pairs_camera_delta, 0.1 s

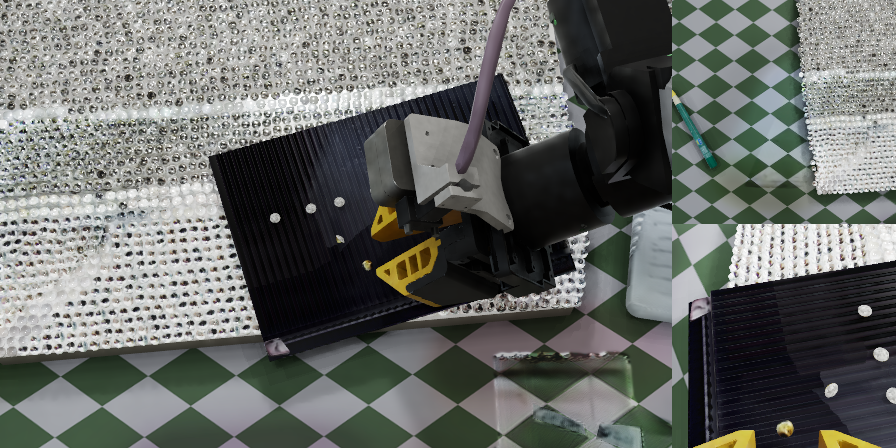R 36 16 713, -81 32 50, -13 -91 39, 20. L -267 -88 472, 0 -9 100, 100 -2 0, 94. Camera 718, -1 -38 -93

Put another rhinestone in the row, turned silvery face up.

R: position x=-5 y=+2 z=+2 rotation rx=-0.2 ry=+0.0 rz=+0.0 grip=-1 | L: position x=+0 y=+0 z=+0
